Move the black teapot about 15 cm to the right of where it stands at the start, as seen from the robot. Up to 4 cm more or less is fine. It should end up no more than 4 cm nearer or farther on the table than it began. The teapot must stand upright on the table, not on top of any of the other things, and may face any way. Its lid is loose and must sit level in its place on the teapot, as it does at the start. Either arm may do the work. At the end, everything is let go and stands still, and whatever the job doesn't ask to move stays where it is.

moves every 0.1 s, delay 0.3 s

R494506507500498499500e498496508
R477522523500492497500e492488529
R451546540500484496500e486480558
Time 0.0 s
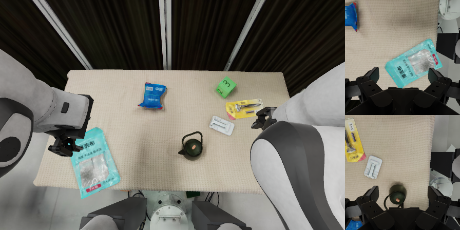C568 R559624277500600499495499400085e551539160 L433623284497600500494500400085e426539166

R429566546500479498500e483479578
R421571536500478502500e484486580
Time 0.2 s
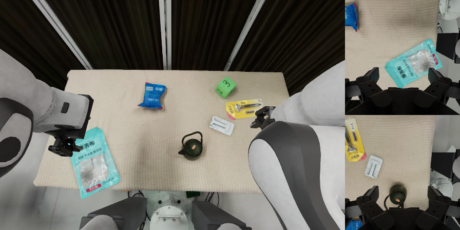C568 R555626280502600499500499400085e550537165 L433623284497600500494500400085e426539166

R428561519500481504500e488495565
R451539507500488504500e493499540
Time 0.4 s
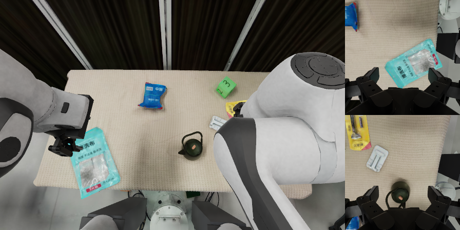C568 R540640290505600499516499401085e548533179 L433623284497600500494500400085e426539166

R481514503500496502500e497500515
R501499502
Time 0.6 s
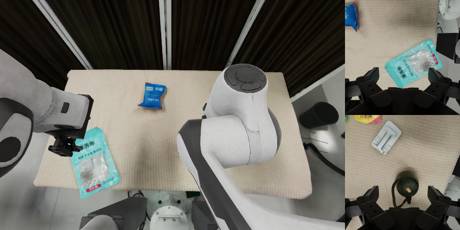C568 R524654294502600500531499405085e545531192 L433623284497600500494500400085e426539166

R503497501
hold
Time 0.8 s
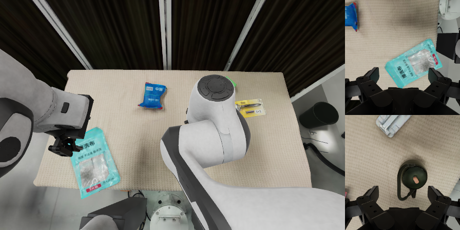C568 R519658294500600500534500406085e544531197 L433623284497600500494500400085e426539166

hold
hold
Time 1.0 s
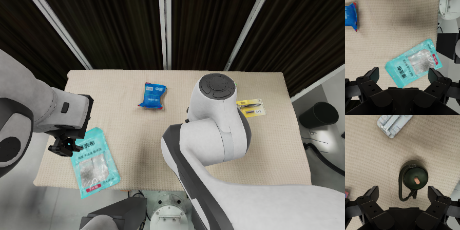C568 R520657295500600500534500406085e544531198 L433623284497600500494500400085e426539166

hold
R497509501500500500478
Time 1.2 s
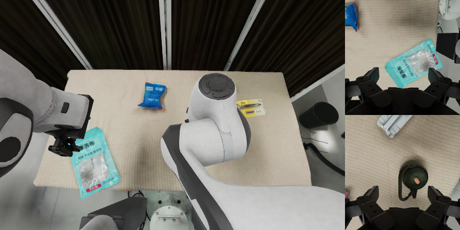C568 R520657295500600500534500406085e544531197 L433623284497600500494500400085e426539166

R494516503500500500478
R493520504500500500481
R497513504500500500490
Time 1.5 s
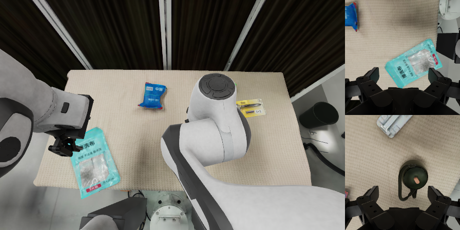C568 R520658294500600500534500406082e544531199 L433623284497600500494500400085e426539166

R500508503501500500475
R501508502501500500476
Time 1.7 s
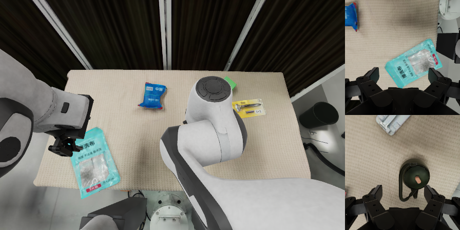C568 R518662295500600499534499406064e544532202 L433623284497600500494500400085e426539166

R500510501500500499479
R501510501500500499488
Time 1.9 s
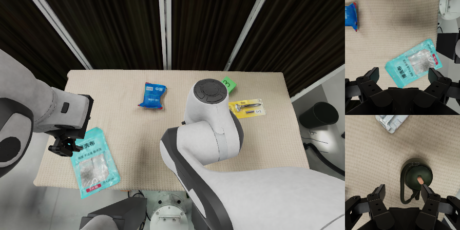C568 R518663295500600500534500406060e544532204 L433623284497600500494500400085e426539166

R500507502
R500505502
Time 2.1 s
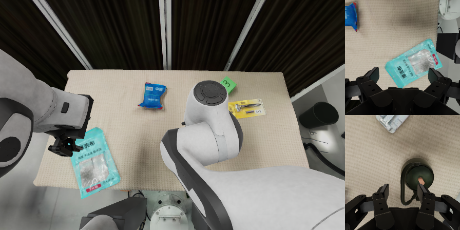C568 R518666295500600500534500406041e545532206 L433623284497600500494500400085e426539166

R500506501500500500461
R501506502500500500461
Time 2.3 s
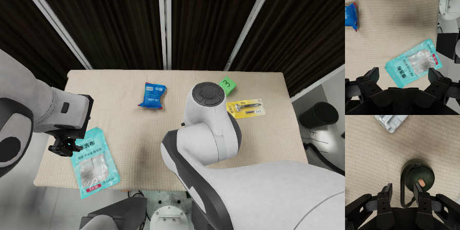C568 R517667295500600500534500406039e545532207 L433623284497600500494500400085e426539166

R501504501500500500463
R501502502500500500473
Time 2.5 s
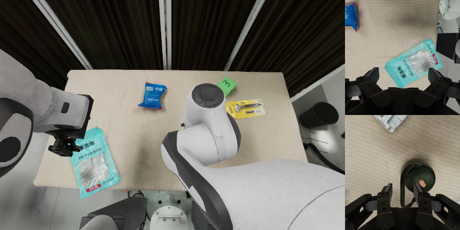C568 R517668295500600500534500406037e545532208 L433623284497600500494500400085e426539166

R500500501500500500483
R500500501500500500492
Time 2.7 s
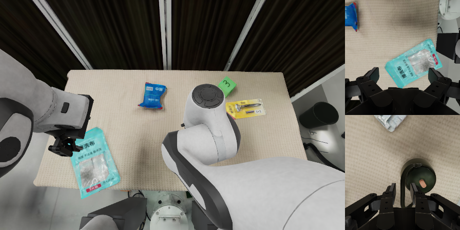C568 R518669295500600500534500406017e545532209 L433623284497600500494500400085e426539166

R500500501500500500494
R500500501500500500494
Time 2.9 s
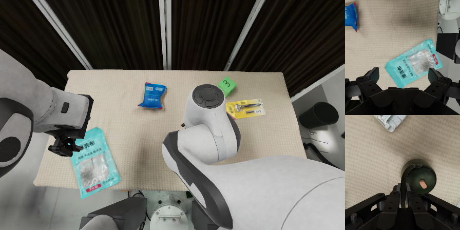C568 R518669295500600500534500406006e545532209 L433623284497600500494500400085e426539166

R502490500500500500494
R503480500
